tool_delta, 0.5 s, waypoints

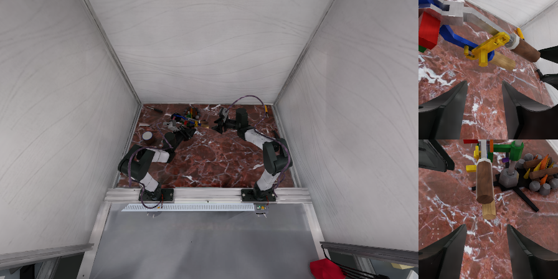R 45 782 576, -91 23 35, 34 -7 94, 46. L -102 813 554, 47 6 88, 64 -71 -30, 37. Camera 964, 1 86 51, 100 -1 0

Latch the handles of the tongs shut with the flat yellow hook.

R513501507504504496501 L497498499501499500499
